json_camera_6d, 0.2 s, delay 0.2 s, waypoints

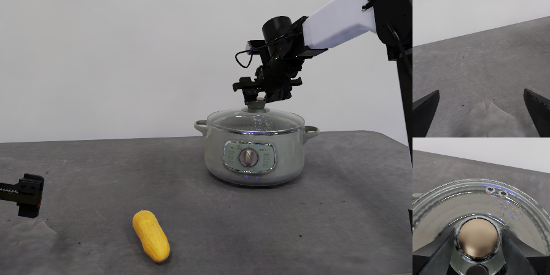R 121 -87 910, -24 38 89, 95 -9 29, 46. L -315 70 590, -4 -6 100, 99 16 5, 88. Camera 365, 0 -96 -29
{"right": {"position": [0.121, -0.087, 0.910], "rotation": [-0.196, -0.920, 0.341, 0.951, -0.093, 0.294], "gripper": 0.046}, "left": {"position": [-0.315, 0.070, 0.590], "rotation": [0.166, -0.985, -0.049, 0.985, 0.164, 0.050], "gripper": 0.088}}

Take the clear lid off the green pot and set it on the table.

{"right": {"position": [0.117, -0.127, 0.908], "rotation": [-0.175, -0.950, 0.257, 0.948, -0.093, 0.304], "gripper": 0.000}, "left": {"position": [-0.315, 0.070, 0.590], "rotation": [0.166, -0.985, -0.049, 0.985, 0.164, 0.050], "gripper": 0.088}}
